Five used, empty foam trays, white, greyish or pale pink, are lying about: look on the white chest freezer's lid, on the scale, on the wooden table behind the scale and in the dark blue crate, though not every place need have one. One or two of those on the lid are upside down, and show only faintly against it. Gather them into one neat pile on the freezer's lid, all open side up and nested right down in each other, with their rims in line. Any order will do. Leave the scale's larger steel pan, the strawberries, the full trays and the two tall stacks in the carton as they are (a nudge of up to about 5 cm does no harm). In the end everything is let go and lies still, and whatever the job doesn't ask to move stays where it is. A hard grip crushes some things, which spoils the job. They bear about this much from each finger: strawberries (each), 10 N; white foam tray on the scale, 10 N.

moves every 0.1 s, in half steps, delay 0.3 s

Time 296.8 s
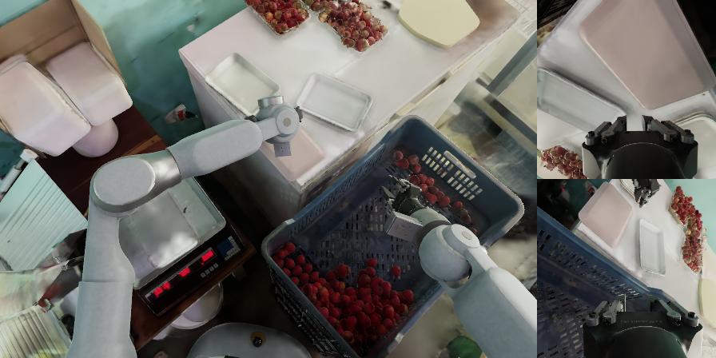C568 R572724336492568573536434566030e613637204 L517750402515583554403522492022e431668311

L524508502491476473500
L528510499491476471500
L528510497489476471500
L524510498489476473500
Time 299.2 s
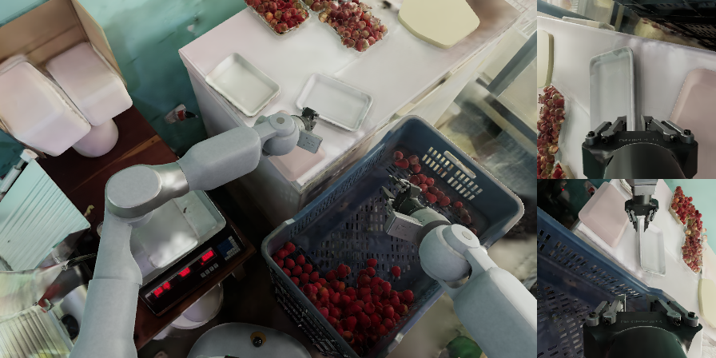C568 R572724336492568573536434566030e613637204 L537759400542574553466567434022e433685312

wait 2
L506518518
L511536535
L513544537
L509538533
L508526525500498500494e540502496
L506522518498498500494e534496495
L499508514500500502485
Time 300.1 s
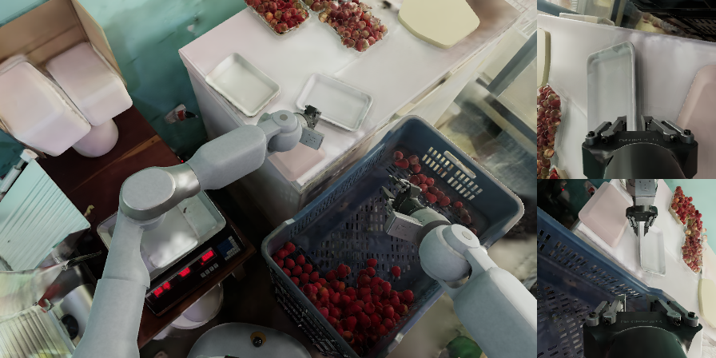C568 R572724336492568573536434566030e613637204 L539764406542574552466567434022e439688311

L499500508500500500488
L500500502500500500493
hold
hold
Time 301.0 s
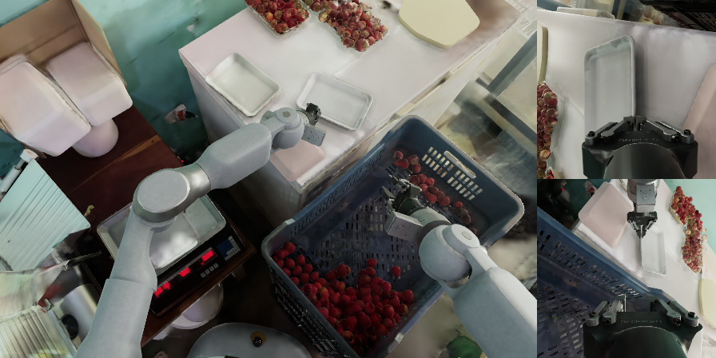C568 R572724336492568573536434566030e613637204 L540767409542574552467566433006e444688311

L503504492
L500504496
hold
hold
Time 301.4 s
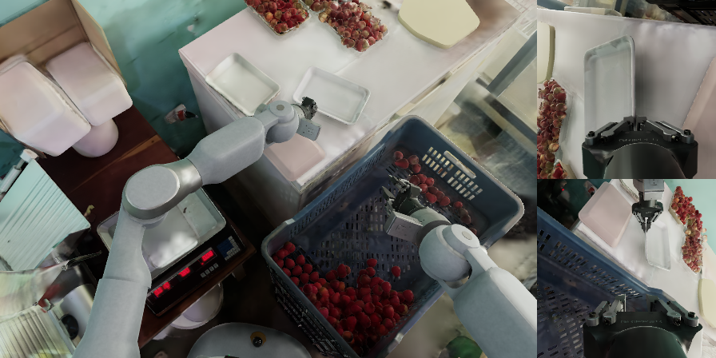C568 R572724336492568573536434566030e613637204 L537761410542574553467567433006e440684311

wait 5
L472480507500502500500
L447460515500504500500
L432450522500506500500
L439458514500510500500
L441468511498512500500
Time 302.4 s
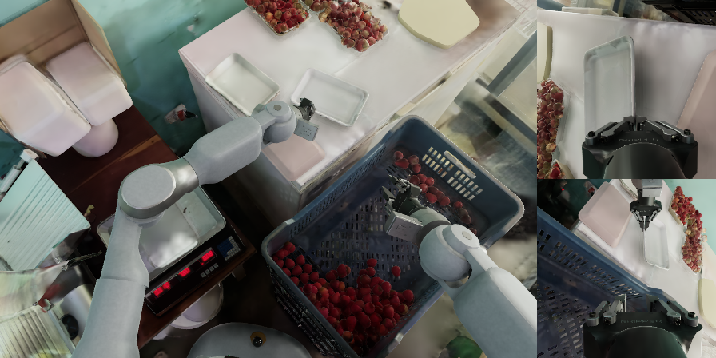C568 R572724336492568573536434566030e613637204 L533760410542574552466566433006e437683312

L463478509500506500500
L459484516500506502500e480478498
L449490517500510502500e476480496
L423484535500508502500
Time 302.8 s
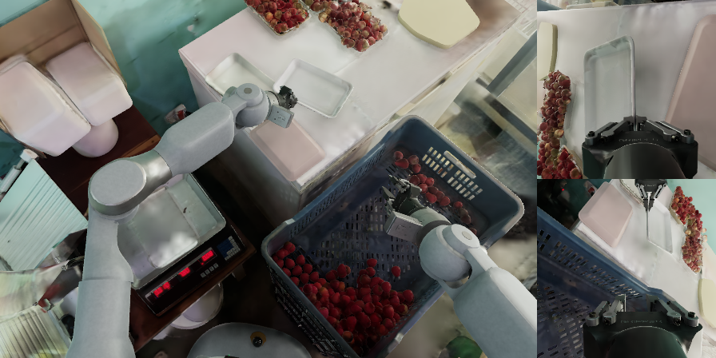C568 R572724336492568573536434566030e613637204 L521753413545575548463565434006e426678312

L450488525
L455492518500504500500
L445496515500508500500
L418496528502506500500
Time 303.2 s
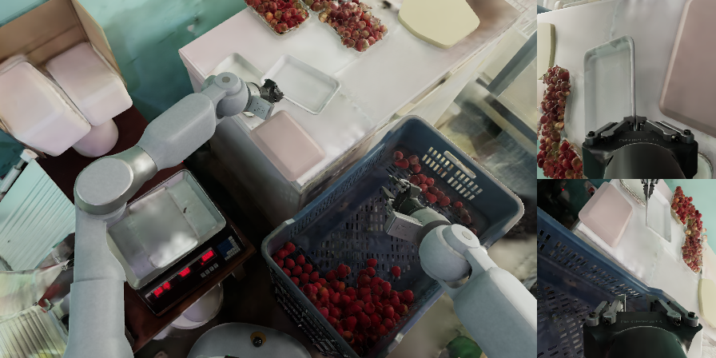C568 R572724336492568573536434566030e613637204 L510751417548576545459564435006e420676311

L448496519
L455500512500504502500
L447500511500508502500e486492497
L420502521500506502500
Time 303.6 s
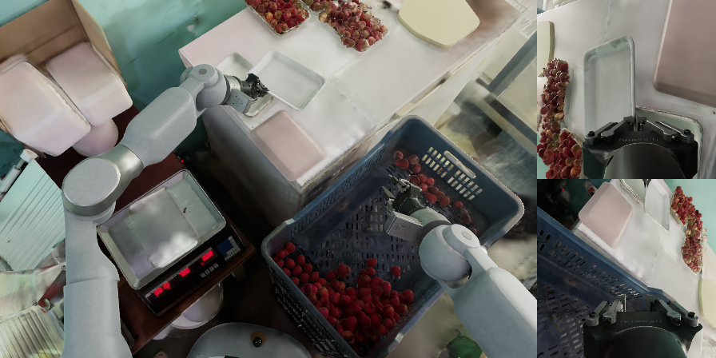C568 R572724336492568573536434566030e613637204 L499751420550575543456564437006e415676310

L444496519
L451496515500504500500
L445502511500508500500
L423504519502504500500
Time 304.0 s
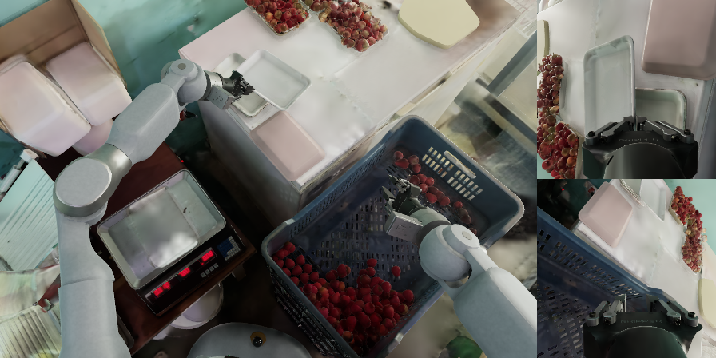C568 R572724336492568573536434566030e613637204 L488751422551576540453564439006e411676310

L445504515
L461504510500502502500
L469504507500506502500
L463506509
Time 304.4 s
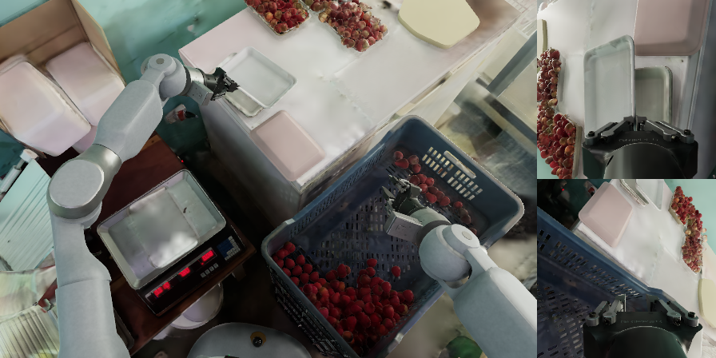C568 R572724336492568573536434566030e613637204 L477752425553576538451564441006e408677309

L469506509
L476504506500502500500
L478504504
L482502506
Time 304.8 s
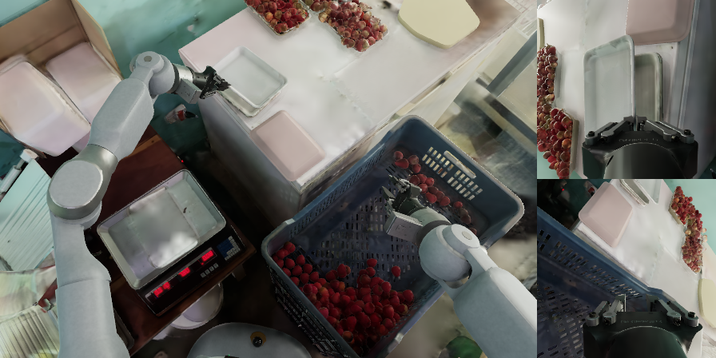C568 R572724336492568573536434566030e613637204 L471753426553576537449564442006e408678309

L488500503
L488500503500502500500
L490502503
L488502505
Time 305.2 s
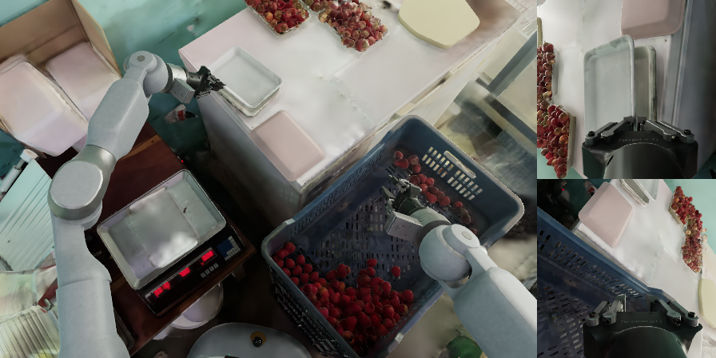C568 R572724336492568573536434566030e613637204 L467754427554576536449564442006e408679309

L494500503e504492502
L500498500e504490500
L500496502
L504492502
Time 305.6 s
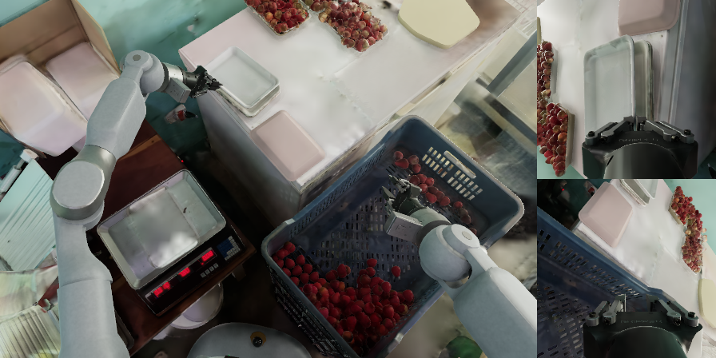C568 R572724336492568573536434566030e613637204 L465754427554576536449564442006e408680309

L504494502
L502494502
L502496500
hold
hold
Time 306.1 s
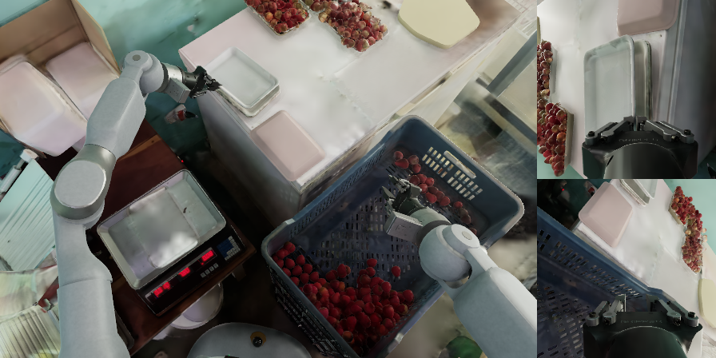C568 R572724336492568573536434566030e613637204 L465754427554576536448563443006e409679309

hold
hold
L500516504
L503530506502502502500
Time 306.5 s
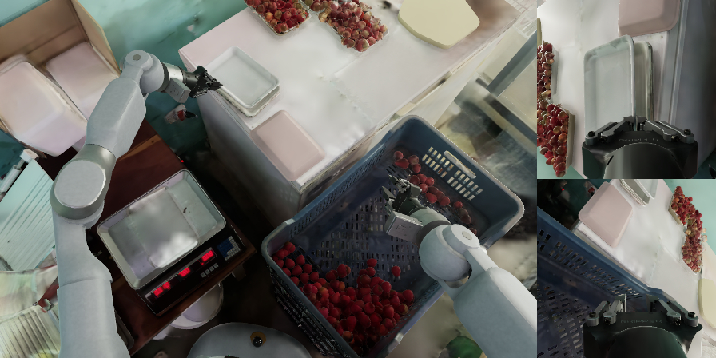C568 R572724336492568573536434566030e613637204 L465754427554576536448564443006e409679309

L502528500500502502510
L498512498500500500510
L498500500500500500508
hold
hold
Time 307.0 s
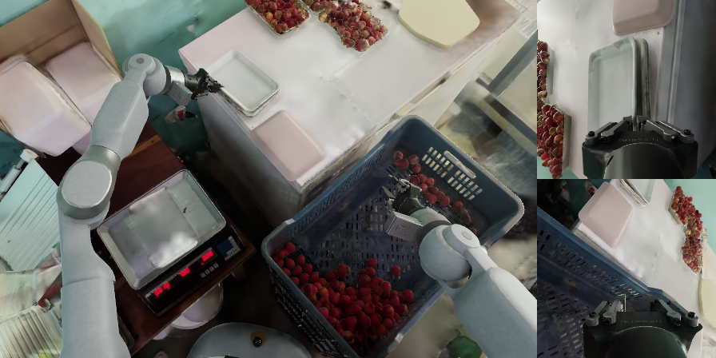C568 R572724336492568573536434566030e613637204 L465758428554576536448564444010e411681310

hold
hold
L493490493
L485478487
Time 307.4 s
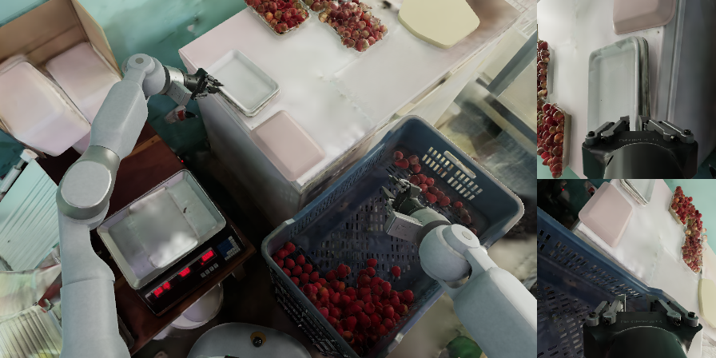C568 R572724336492568573536434566030e613637204 L465758428554576536448564444015e410680309

L470460483
L468452475
L501462466509512507540
L534480457519522514540
L565494448522528516540
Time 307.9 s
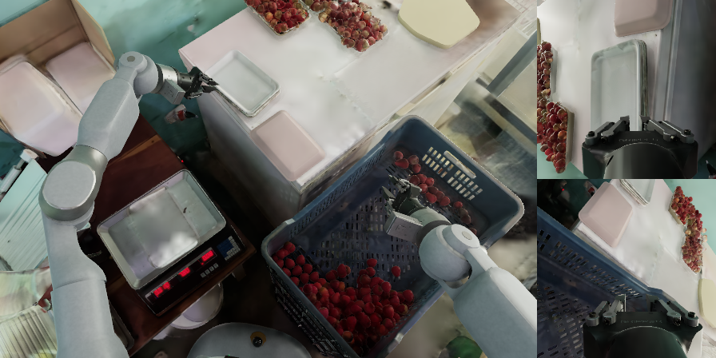C568 R572724336492568573536434566030e613637204 L461752425554576536448564444015e404676307

L564500448520528516535
L562500454520528516524
L558500456522528516513
L558500458521528514500
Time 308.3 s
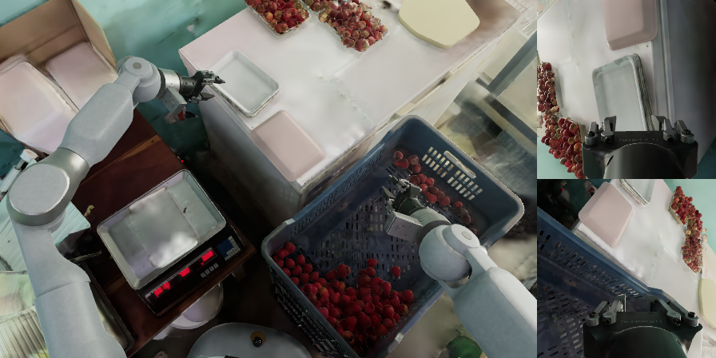C568 R572724336492568573536434566030e613637204 L466747419551576539434564460061e395668304

L558502458519526514500
L557502463520526516500
L559500462522528516500
L559500464522528516500
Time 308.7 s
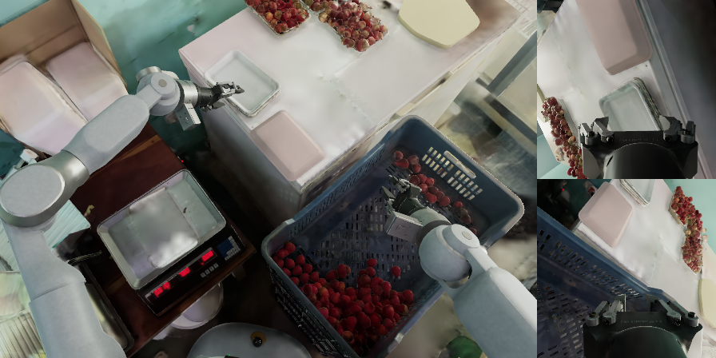C568 R572724336492568573536434566030e613637204 L477746412550576542421560485079e394664302

L557502467520528516500
L560500470520528516500
L558502477522528516500e521498508
L556508477522528516500e521502508
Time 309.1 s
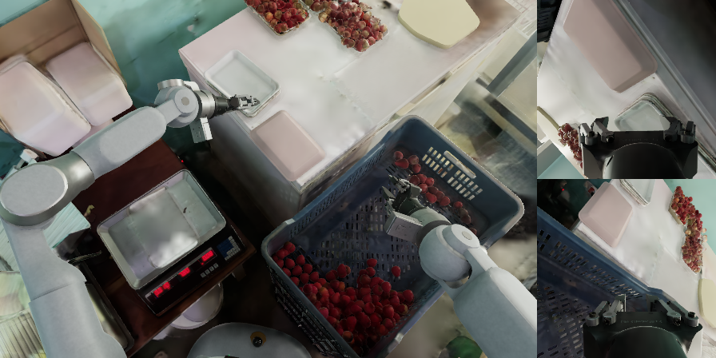C568 R572724336492568573536434566030e613637204 L488746406549576544414550509079e397661303

L556516475519528514500
L552522471519528514500
L548526472519526514500
L545528468517528514500
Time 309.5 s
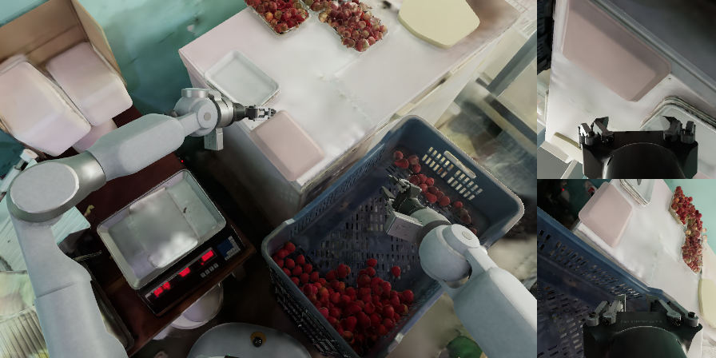C568 R572724336492568573536434566030e613637204 L500746402548574546413536534079e401660304

L545528466518528516500
L524518482511516509500
L524516482509514507500
L523516486513516509500
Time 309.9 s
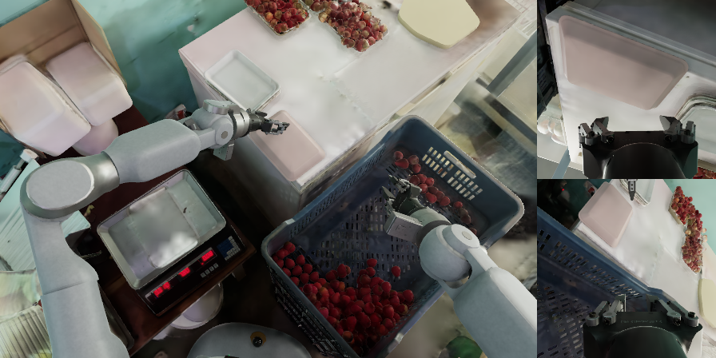C568 R572724336492568573536434566030e613637204 L510750396549573547419520555079e407659306

L530518479511518509500
L517514486507510505500
L511512491506508503500
L511514493506510503500
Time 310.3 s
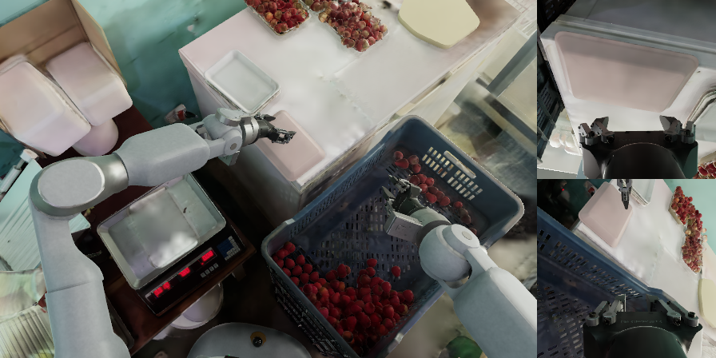C568 R572724336492568573536434566030e613637204 L516752393550572547425509565079e410658307

L513516491504510504500
L510512495504508504500
L510508497504506504500
L510510495504506504500
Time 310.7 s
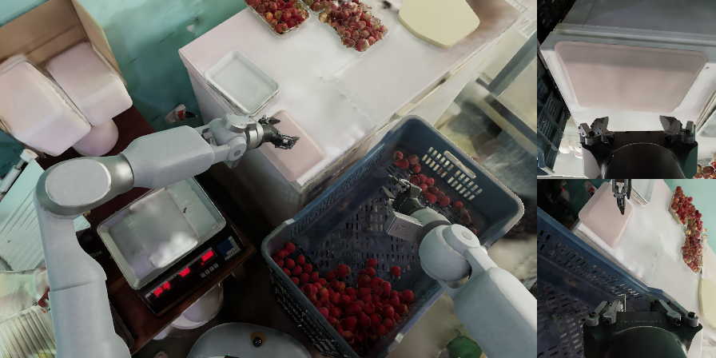C568 R572724336492568573536434566030e613637204 L519754391551572547429503571079e413659307

L510510495504506504500
L506510495504506502500
L506506497
L500504498
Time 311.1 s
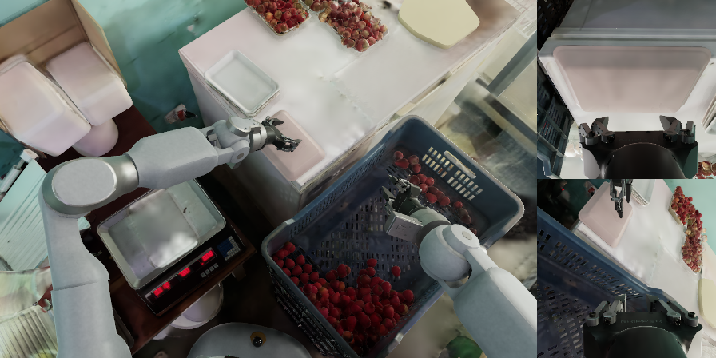C568 R572724336492568573536434566030e613637204 L521756390551572547433499574079e415659308

hold
hold
hold
L526504516498500500500
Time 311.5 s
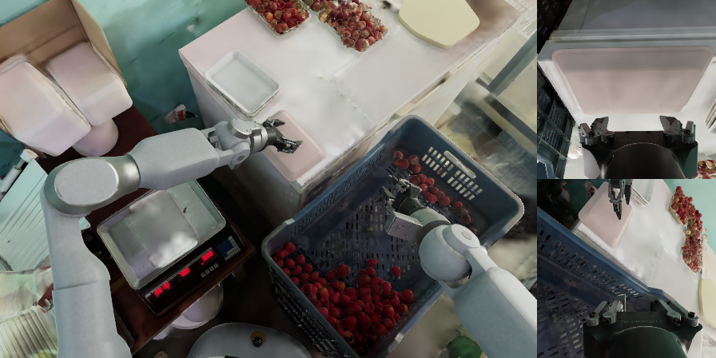C568 R572724336492568573536434566030e613637204 L521756390552571547434498575079e416659308

L549506534
L543500532
L534502539
L540510545
L537524531
L516530523
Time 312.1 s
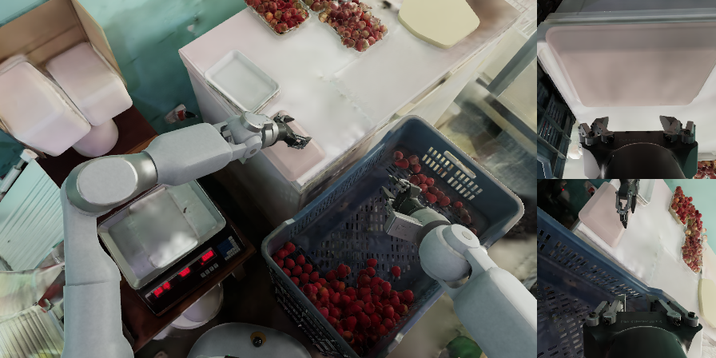C568 R572724336492568573536434566030e613637204 L529757395552572547435498576079e424662310

L495532507
L487526491e482522504
L476514484e466510501
L474508474
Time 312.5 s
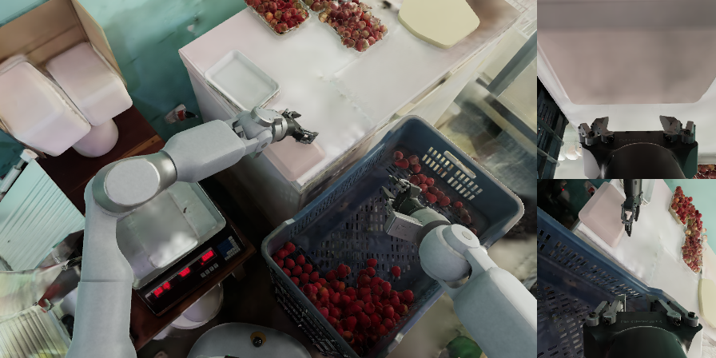C568 R572724336492568573536434566030e613637204 L534762400552572547434498575079e430668311

L475502470
L471502471
L482488480
L493474491
